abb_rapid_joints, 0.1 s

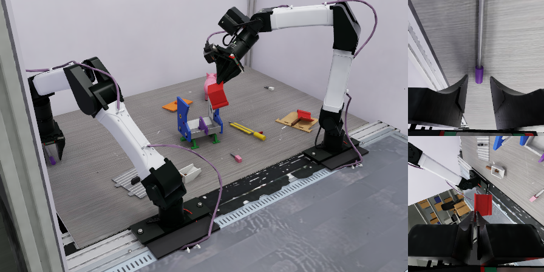R joints 32 88 78 -45 -46 45, 218 -4 244, -4 82 -56, 2 -56 -83, 3. L joints 19 137 116 -58 5 25, 451 463 19, 21 -3 -98, -10 -99 1, 41. Camera -726 720 745, 71 -50 -50, -58 -82 0
T_ROB_R: MoveAbsJ [31.7,88.0,77.7,-44.5,-46.2,44.5], vmax, fine, tool0;
T_ROB_R: g_MoveTo 2.6;
T_ROB_L: MoveAbsJ [19.3,137.4,115.9,-58.2,5.3,24.8], vmax, fine, tool0;
T_ROB_L: g_MoveTo 40.5;

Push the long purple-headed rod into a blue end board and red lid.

T_ROB_R: g_MoveTo 0.0;
T_ROB_L: MoveAbsJ [19.4,137.1,115.7,-57.9,5.4,24.6], vmax, fine, tool0;
T_ROB_L: g_MoveTo 39.8;
